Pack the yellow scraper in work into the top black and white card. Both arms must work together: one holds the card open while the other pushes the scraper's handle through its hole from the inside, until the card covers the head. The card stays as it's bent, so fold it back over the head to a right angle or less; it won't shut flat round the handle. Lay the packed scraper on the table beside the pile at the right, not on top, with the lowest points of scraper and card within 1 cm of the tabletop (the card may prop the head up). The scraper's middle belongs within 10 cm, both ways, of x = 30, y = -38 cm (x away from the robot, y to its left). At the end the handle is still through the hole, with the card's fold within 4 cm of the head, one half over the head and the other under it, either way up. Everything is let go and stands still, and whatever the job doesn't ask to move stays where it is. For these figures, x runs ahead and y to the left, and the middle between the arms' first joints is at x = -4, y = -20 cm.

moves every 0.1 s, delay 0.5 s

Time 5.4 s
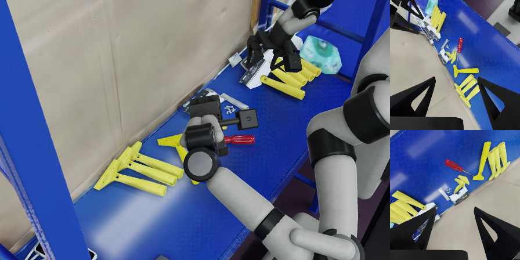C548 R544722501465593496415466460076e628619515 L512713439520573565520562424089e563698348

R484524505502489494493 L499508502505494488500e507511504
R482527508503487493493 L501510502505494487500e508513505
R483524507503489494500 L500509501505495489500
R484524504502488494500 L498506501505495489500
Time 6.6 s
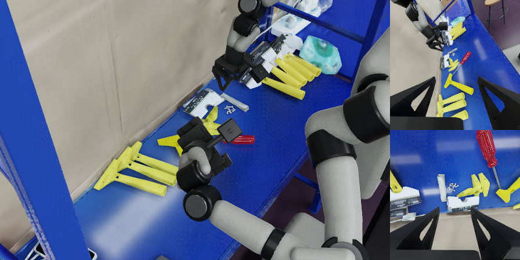C548 R525750516493600499439495421062e594645517 L512725442532547582563554444089e569707351

R496498498 L499510501504495489500e509513508
R497499497 L498506500504495491500
R497499496 L497505502505495491500
R498500497 L499508502505495489500
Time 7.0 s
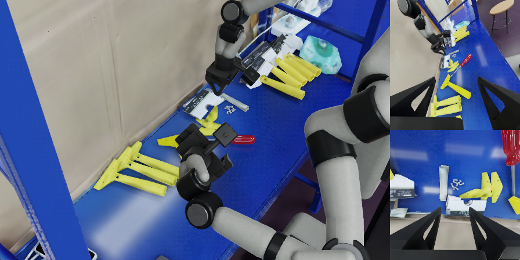C548 R522757518499600501446500416058e586653513 L512728442533540585570550449087e571710352

R499500498 L499505500503496493500
L498502500503497495500
L498504501503497494500e507509507
L499506501503496492500e509511508
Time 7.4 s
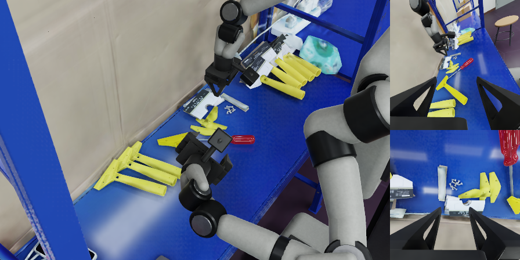C548 R521756518498600501446500416058e586654513 L512732443533532589580541456084e573713354

L499505501503496493500
L500506501503497493500
L499504500502498495500
L499500500502498498500
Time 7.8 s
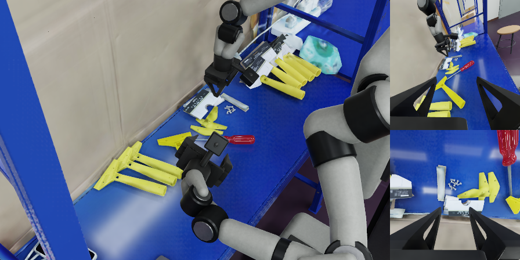C548 R521756518498600501446500416058e586654513 L512734444531525592585535461084e574714355

L499498500
hold
hold
hold
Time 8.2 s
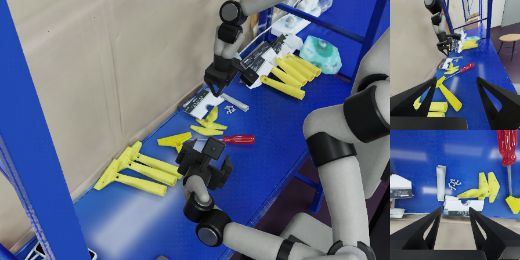C548 R521756518498600501446500416058e586654513 L512737444530520593589528466084e577717357

R497509502501501500500
R495517504
R496518503501501499500
R498515503
R498512503501501499500
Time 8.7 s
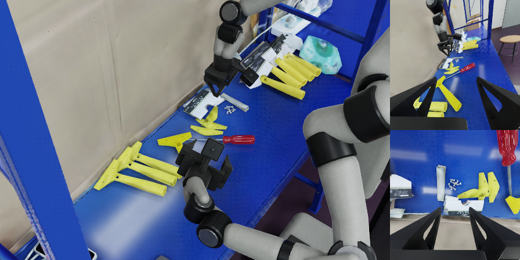C548 R521756518498600501446499416058e586654513 L511736444529519594590528467084e577717357

R498511503
R499509502
R499506501
R500506501501501500492
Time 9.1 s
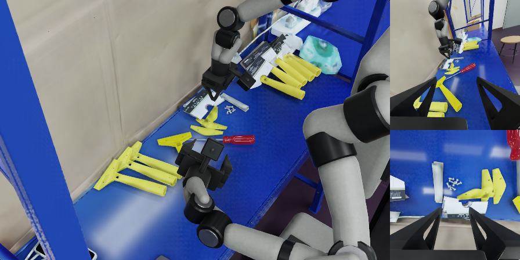C548 R519762519498600501445500417058e583659511 L511736444529518594590529467084e577717357

R500506502501501500492
R501508503
R500506503
R500503502
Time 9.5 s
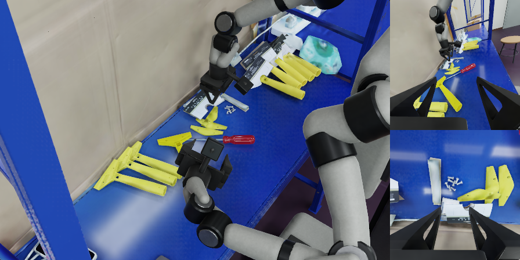C548 R518766519499600502444501417058e582663509 L511736444528518594590529467084e577717357

hold
R500500502
R500500502
R500500502
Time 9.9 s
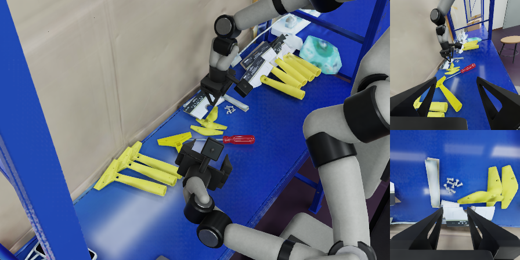C548 R518768519499600502443501418049e581664509 L511736444528518594590529467084e577717357

R500500502
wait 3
R500501502
R499502504
R500504502
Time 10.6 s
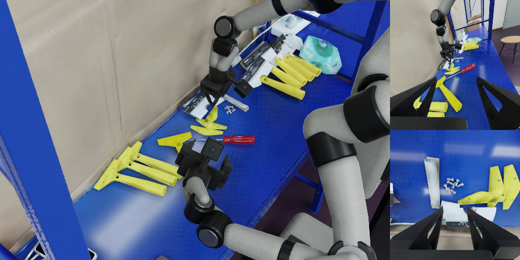C548 R518768520499600502443501418049e581665508 L511736444528518594590529467084e577717357

R501505499
R501504497
R500501498
hold
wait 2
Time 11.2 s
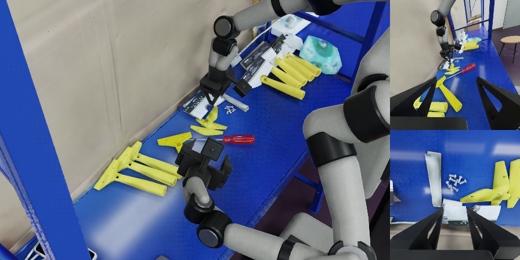C548 R518770521499600503443502418049e580666508 L511736444528518594590529467084e577717357

hold
R500500500499500500489
R500500500499500500489
R501501500500500500494
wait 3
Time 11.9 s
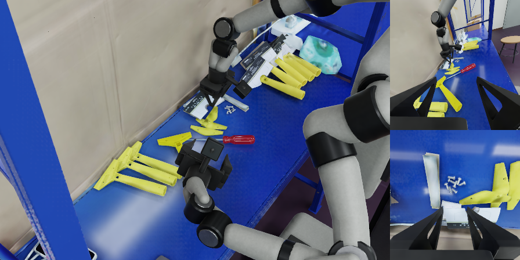C548 R518770521499600502443501418047e580666507 L511736444528518594590529467084e577717357

R500500501500500500488
R500500501500500500488
R500500501500500500494
hold
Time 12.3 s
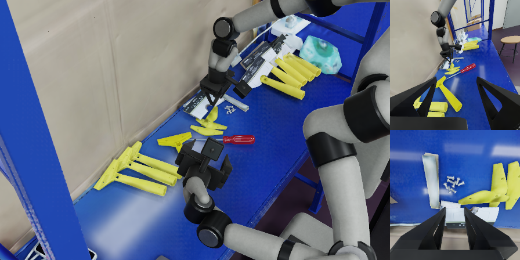C548 R518770520499600502443501418038e580666507 L511736444528518594590529467084e577717357

hold
hold
hold
hold
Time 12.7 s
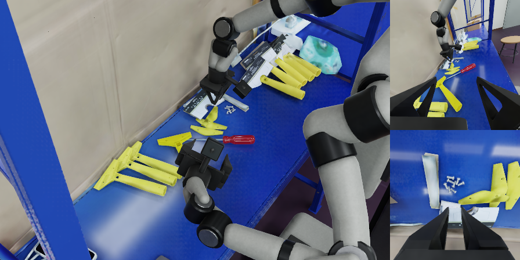C548 R518770520499600502443501418025e580666507 L511736444528518594590529467084e577717357

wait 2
R500497499
R500493499
R500494499501499502510
R501496502503499504510
R501498506503500503521
R501497506501501501516
R499497504501500500509
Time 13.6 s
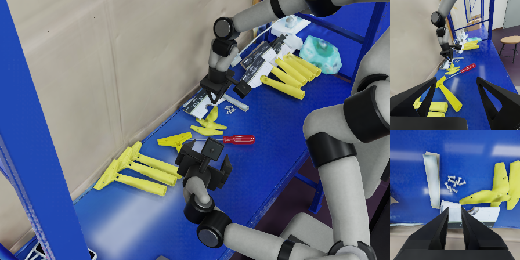C548 R518770520498600501443500418025e580666508 L511736444528518594590529467084e577717357

R499497504
R498497503
R498497502
R499498500
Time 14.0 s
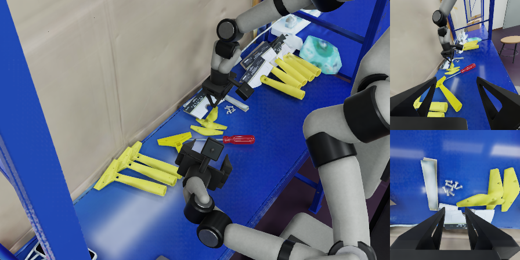C548 R518770519496600502445499417049e582664510 L511736444528518594590529467084e577717357

hold
hold
hold
R500501502
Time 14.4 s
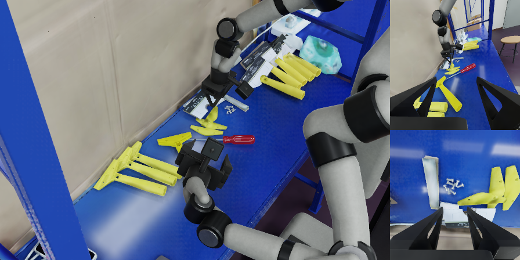C548 R518769519496600502445500417049e582664510 L511736444528518594590529467084e577717357

R500502505
R501505505
R499506499
R500507492
R501505493
R501503496
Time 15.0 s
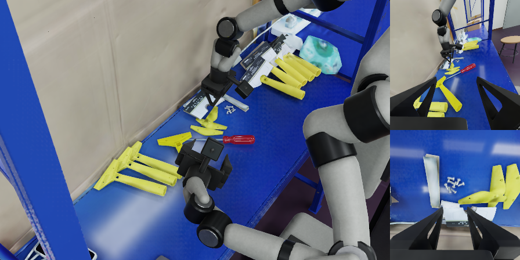C548 R518769522496600504444501417049e582664510 L511736444528518594590529467084e577717357

R501502497
R501502496
R501503496
R501502497
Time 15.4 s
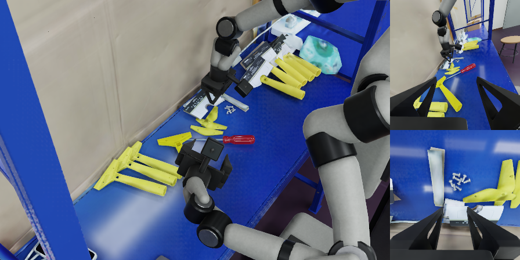C548 R518770523496600505444501417049e582665509 L511736444528518594590529467084e577717357

R500502497
hold
hold
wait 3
R500498500
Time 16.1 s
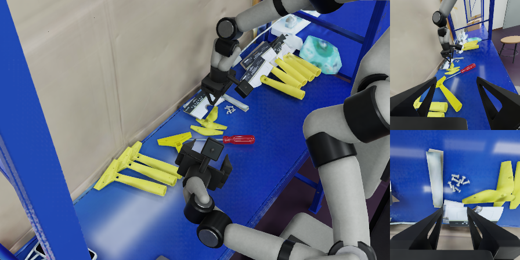C548 R518770522496600504444500417049e582665509 L511736444528518594590529467084e577717357

R500497500
R500497499
R500497499
R500498498
R500498501
R500498502
R500498504
R500498504
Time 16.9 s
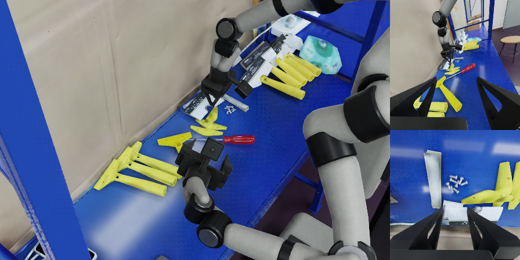C548 R518770521496600503444500417049e581665509 L511736444528518594590529467084e577717357

R500498504
R500498503
R501499503
hold
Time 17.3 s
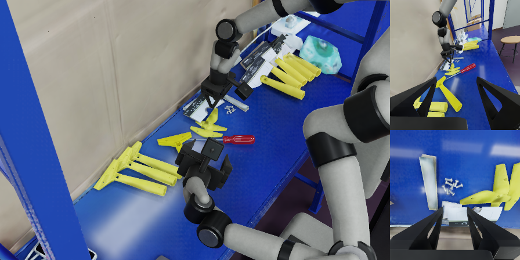C548 R518770519496600501445499417049e581665509 L511736444528518594590529467084e577717357

hold
hold
hold
R499499498
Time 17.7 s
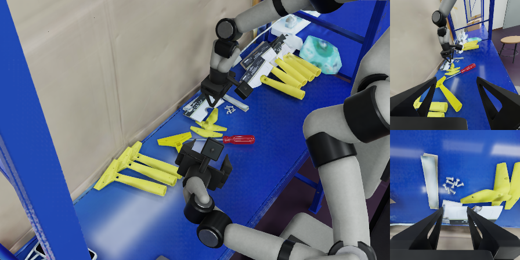C548 R518770520496600502445499417049e582665509 L511736444528518594590529467084e577717357

R498499496
R498499495
R498500496
R499500497
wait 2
